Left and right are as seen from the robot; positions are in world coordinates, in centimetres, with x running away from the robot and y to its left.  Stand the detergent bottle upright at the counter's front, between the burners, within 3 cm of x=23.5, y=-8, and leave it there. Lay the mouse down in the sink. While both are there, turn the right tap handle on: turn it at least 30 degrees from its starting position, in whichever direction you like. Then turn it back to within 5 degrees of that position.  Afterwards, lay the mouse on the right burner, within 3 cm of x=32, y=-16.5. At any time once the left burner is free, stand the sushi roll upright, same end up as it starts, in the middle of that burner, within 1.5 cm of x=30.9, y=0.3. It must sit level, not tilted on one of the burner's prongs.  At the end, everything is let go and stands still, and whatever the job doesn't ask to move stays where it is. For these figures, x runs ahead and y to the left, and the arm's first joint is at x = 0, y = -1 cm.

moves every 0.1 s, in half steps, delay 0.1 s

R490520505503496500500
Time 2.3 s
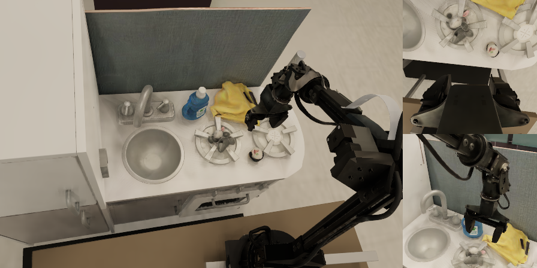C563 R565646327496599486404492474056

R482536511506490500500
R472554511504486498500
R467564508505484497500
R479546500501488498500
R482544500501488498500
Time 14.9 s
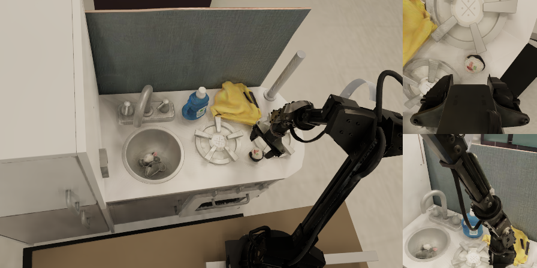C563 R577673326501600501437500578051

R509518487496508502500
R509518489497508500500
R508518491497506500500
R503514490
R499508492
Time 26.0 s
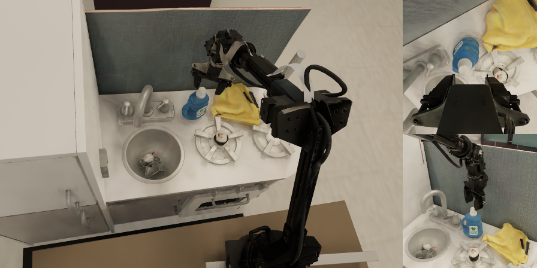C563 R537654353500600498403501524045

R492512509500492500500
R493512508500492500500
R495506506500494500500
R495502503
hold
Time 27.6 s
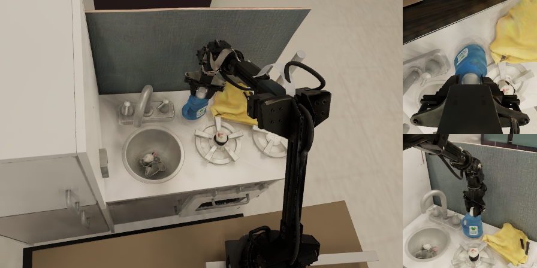C563 R535665355500600498401501517027

R501502498500500500476
R503502500500500500476
R501502498500500500476
R501486498
R501468498
R500448500
R500430503
R499448504
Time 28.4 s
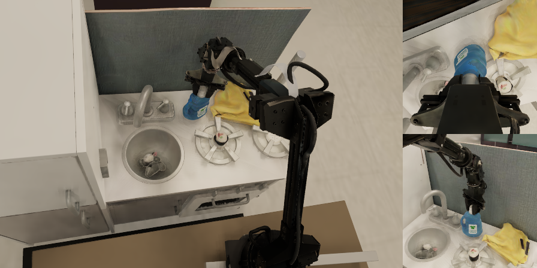C563 R535661354501600496401502516024

R498472509
R500486506
R500488503
R499488504
R500488506
R499490504
R500494503
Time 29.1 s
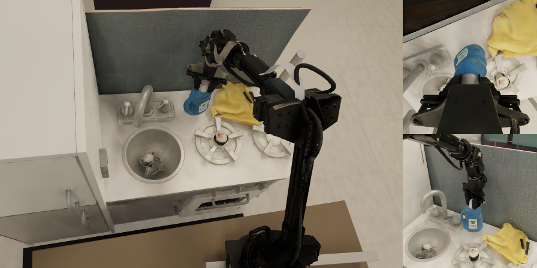C563 R535656355501600498401501516024

R502496501
hold
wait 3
R520490486
R544482470
R558478457
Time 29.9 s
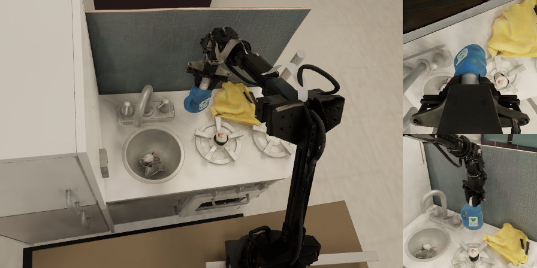C563 R535653354500600500401500515024

R570484455
R563486457
R560490454
R561494447
R562496446
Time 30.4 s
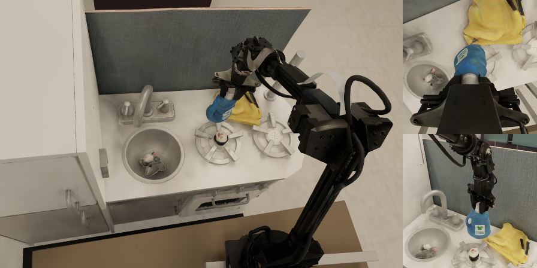C563 R550648345500600500401500514024

R543500463
R539508460
R546514447
R555514439
R552520439
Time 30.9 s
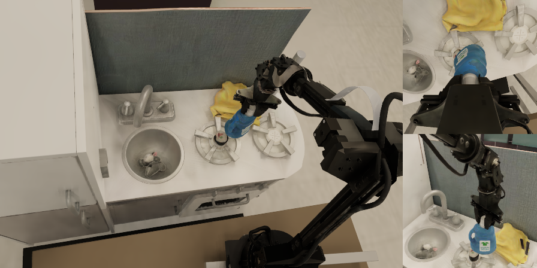C563 R561647335501600500401501513024

R549530437
R545532436
R541538440
R536540446
R529538451494504500490
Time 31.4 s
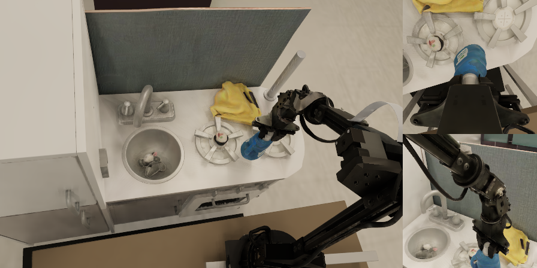C563 R572653323501600501401501513024

R518528463
R508532472496502502490
R503536479
R502538476493502502490
R501536477490502502490
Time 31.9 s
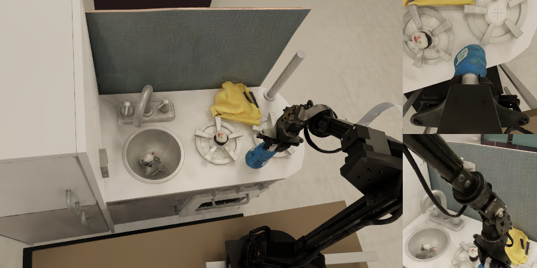C563 R576658320502600503401501514024

R500532479492502503490
R500528479493502502490
R498526477493502502490
R498528477493502502490
R500526479493504502490
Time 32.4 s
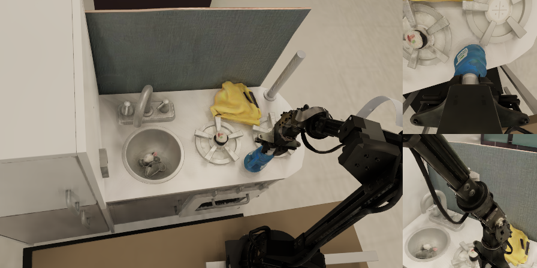C563 R577663320502600503401501513024

R498520477493504502520
R497514479493502502520
R497512482495502503517
R497512479493502502500
R497512479493502502500
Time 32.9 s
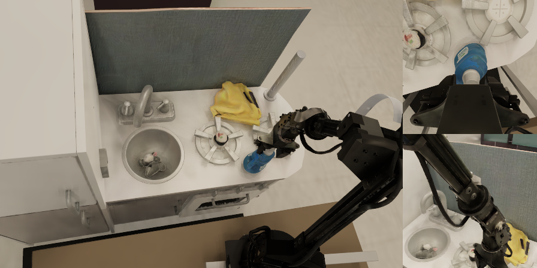C563 R577664319502600502401501513043

R498510487
R499506492
R500504494
hold
hold
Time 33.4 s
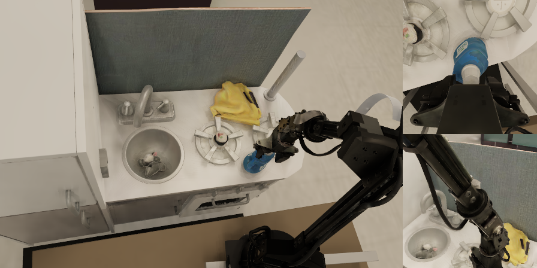C563 R577665317501600499401501513043

hold
R500472500
R500444500
R490436515503506500492
R481444531507510498492
R464464548506510500495
R450476568507510498500
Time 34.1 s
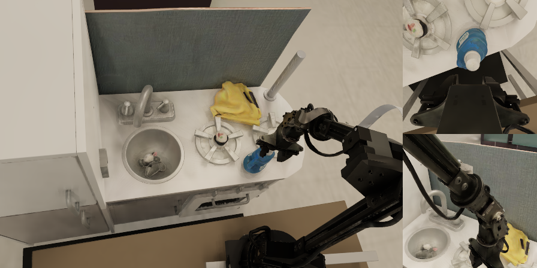C563 R574657316500600496402501521036

R461486551507504498500
R459496544503502500500
R452498556503510500500
R451498558504506498500
R447502552503506500500
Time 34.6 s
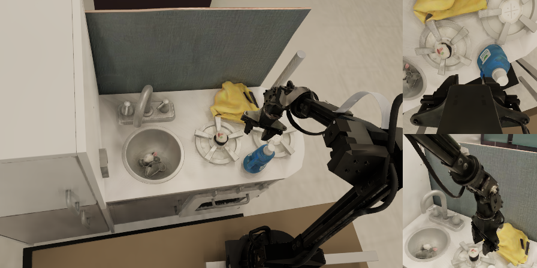C563 R565656328500600498405501532036

R442504556503508500500
R442504553501506498500
R437506549501506498500
R433510548503508500500
R430512545503508500500
